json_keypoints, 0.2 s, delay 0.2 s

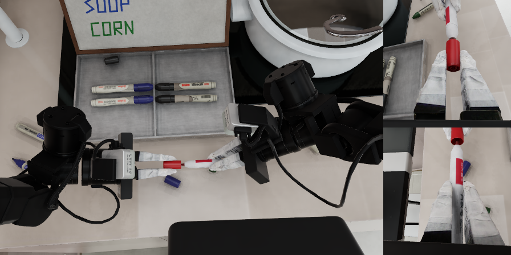R 239 -5 133, -15 83 -54, 97 0 -26, 13. L 238 75 129, 6 -95 -31, -97 2 -26, 15. Camera 99 39 684, 35 -1 -94, -3 -100 0
{"right": {"points": [257.3, -103.9, 198.7, 223.3, -4.9, 137.7, 255.5, -4.8, 129.1]}, "left": {"points": [230.2, 188.8, 166.3, 221.1, 75.3, 124.6, 254.7, 74.6, 133.5]}}

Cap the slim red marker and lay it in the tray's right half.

{"right": {"points": [257.4, -104.1, 198.7, 230.0, -5.1, 135.8, 249.3, -5.1, 130.6]}, "left": {"points": [230.0, 171.7, 165.9, 227.4, 58.1, 126.2, 246.7, 57.6, 131.3]}}
